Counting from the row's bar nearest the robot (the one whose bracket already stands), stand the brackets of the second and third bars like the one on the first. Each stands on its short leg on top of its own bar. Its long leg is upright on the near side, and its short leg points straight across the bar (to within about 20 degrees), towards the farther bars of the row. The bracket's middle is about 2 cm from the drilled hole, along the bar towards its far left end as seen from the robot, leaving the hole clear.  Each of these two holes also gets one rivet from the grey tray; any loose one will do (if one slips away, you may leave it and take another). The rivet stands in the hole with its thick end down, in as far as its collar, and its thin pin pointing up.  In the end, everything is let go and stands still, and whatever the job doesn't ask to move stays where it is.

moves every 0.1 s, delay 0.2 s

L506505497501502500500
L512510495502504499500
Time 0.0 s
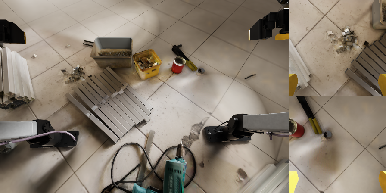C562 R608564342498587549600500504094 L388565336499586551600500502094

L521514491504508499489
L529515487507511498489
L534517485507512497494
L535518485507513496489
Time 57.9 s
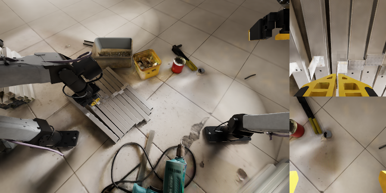C562 R608564342498587549600500504094 L442627307503600502566497575000

L499502500500500501500
L498504499
L498505499499500502500
L498506498
L498506499498500503500
L498507498497500503500
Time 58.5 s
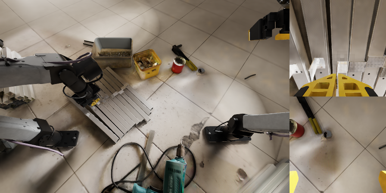C562 R608564342498587549600500504094 L442627307502600502566497575000

L498508498497500504500
L498508498497500503500
L498508498497499503500
L498508498497499503500
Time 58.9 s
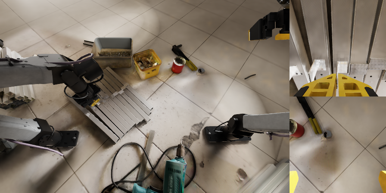C562 R608564342498587549600500504094 L442629307501600501566499575000

L497509498496499504500
L497509497496500504500
L500500500500500500500
hold
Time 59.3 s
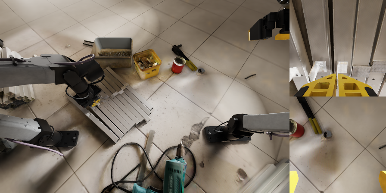C562 R608564342498587549600500504094 L442630307499600500566500575000

hold
hold
L500500500500500500514
L500500500500500500513
L500500500500500500510
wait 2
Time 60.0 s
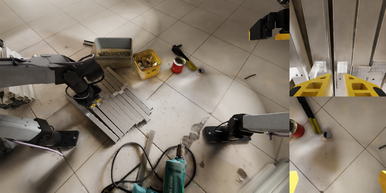C562 R608564342498587549600500504094 L442629307499600500566500575013

hold
L501497501501500499500
L501494501502500498500
L501487501504500496500
L501481501506500494500
L500475500504500496500
L499471499
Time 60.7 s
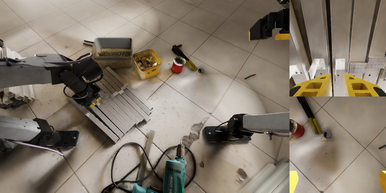C562 R608564342498587549600500504094 L442627307503600503566496575013

L501470509502505501500
L506467522507509499500
L504471532509516501500
L500477538510520504500
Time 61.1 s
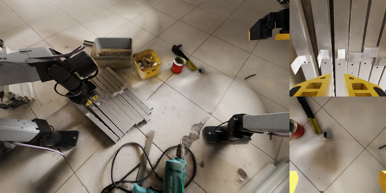C562 R608564342498587549600500504094 L442619307504600506567493574013

L498481542510523507500
L496482541510525508500
L496481542510525508505
L496481542511526508505
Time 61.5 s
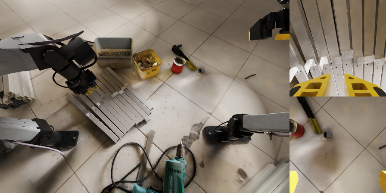C562 R608564342498587549600500504094 L443613317504599515579488560013

L497482543511526509505
L497482544511526508500
L498481545511526508500
L497480545511526508500
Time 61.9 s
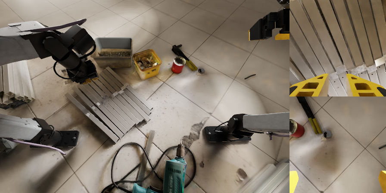C562 R608564342498587549600500504094 L442608329502597524592489539019

L498480545511526508500
L498481545511526509500
L500483546510525508500
L502485547510523508500
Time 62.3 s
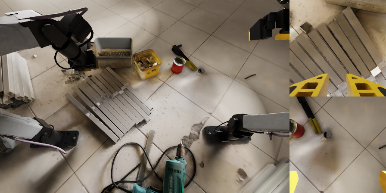C562 R608564342498587549600500504094 L442604340503594533598491518019

L506489549508519507505
L509492549506516506505
L508495540504512504500
L509497539503508502500
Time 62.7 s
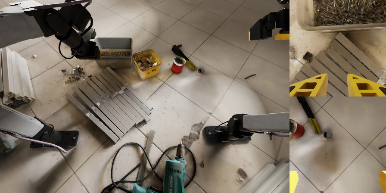C562 R608564342498587549600500504094 L443600355505591542600497494023

L512498542503506501500
L515499544502505500500
L515505544501504500500
L515507543
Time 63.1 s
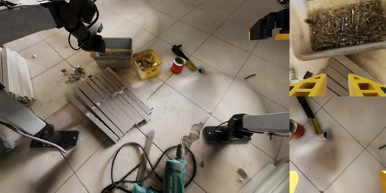C562 R608564342498587549600500504094 L447600367506590544599501486024

L513508539
L512514537498501499500
L513518537497501499500
L508515528497501499500
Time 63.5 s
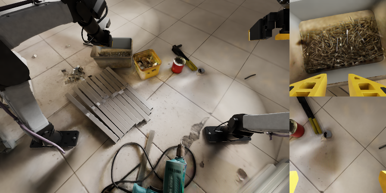C562 R608564342498587549600500504094 L452602378506589545599501484024

L507522523496501499500
L505523521496501499500
L504520519496501498500
L502523514495501499500
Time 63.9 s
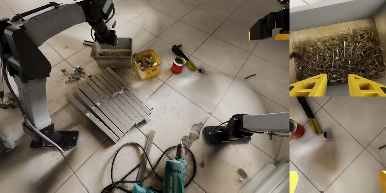C562 R608564342498587549600500504094 L456608388505590543599502485024

L501521512496501498500
L501519511497501498500
L500517510497501498500
L500514511497501498500
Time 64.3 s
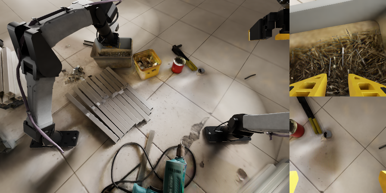C562 R608564342498587549600500504094 L458615391504592539599502485024

L500512511498501498500
L500512510498501498500
L499512508497501498500
L499512509497501498500
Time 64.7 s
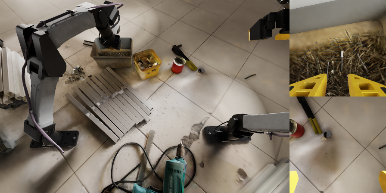C562 R608564342498587549600500504094 L459619392504593538599502485024

L498512508497501499500
L498510507
L498507505
L497505505
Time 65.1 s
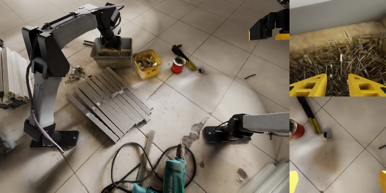C562 R608564342498587549600500504094 L459621393504593536599502485024

L497504505
L497504505
L497504505
L498504503
L499504501
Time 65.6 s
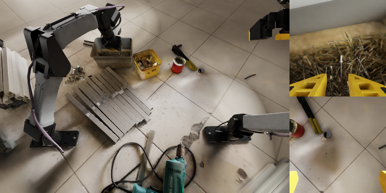C562 R608564342498587549600500504094 L459622394504593536599502484024

L501502500
hold
hold
hold
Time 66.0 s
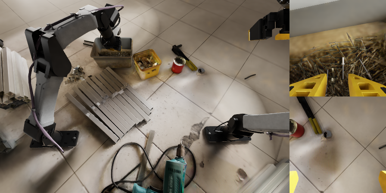C562 R608564342498587549600500504094 L458623395505594535599501484024

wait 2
L501503501
L502506502500500499500
L502506502
L503507502
L504509503500501498500
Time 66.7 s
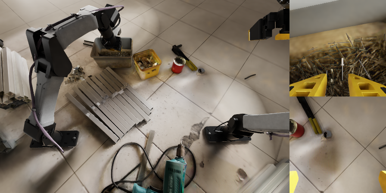C562 R608564342498587549600500504094 L459623395506594534599500484024

L504509503
L504511502
L504511502500501498500
L504509502
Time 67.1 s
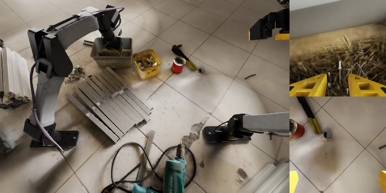C562 R608564342498587549600500504094 L460625395507594534599499483024

L502509499
L499511497497500501500
L499511497
L499511498
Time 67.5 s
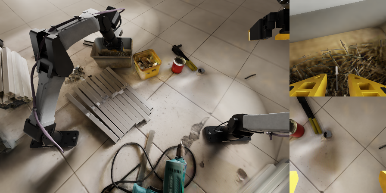C562 R608564342498587549600500504094 L461626397509593536598497482024

L499508499
L499506499
L499508498498500500500
L499510497
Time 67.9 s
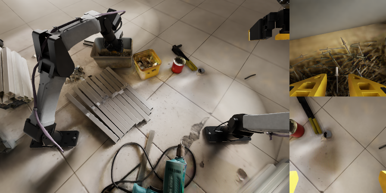C562 R608564342498587549600500504094 L461628396508594534598498482024

L499511497
L498511497498500501500
L498510497
L497511497497500502500
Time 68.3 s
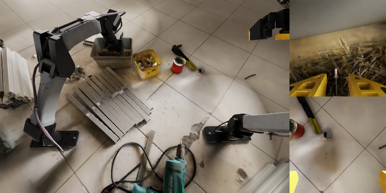C562 R608564342498587549600500504094 L461629396509594533598497482024

L497513497497500502500
L498513497497500502500
L499509499
L499507499
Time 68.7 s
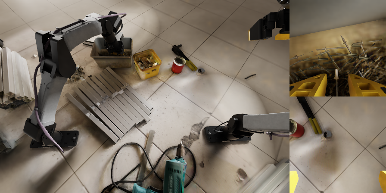C562 R608564342498587549600500504094 L461632396508595531598498482024

L498509499
L498511499
L498512498498500501500
L497514497497500502500
L497514497497500502500
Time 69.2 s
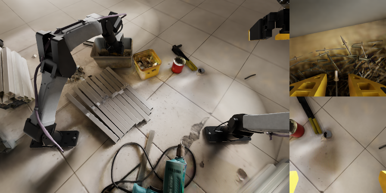C562 R608564342498587549600500504094 L461632396508595532598498482024

L497513497497500502500
L500500500500500500500
hold
hold
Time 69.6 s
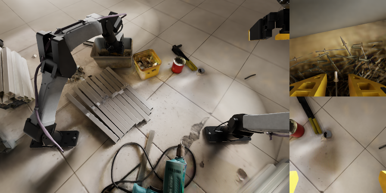C562 R608564342498587549600500504094 L461632396508595532598498482024

hold
L500501500500500500476
L500501500500500500476
L500501500500500500493
hold
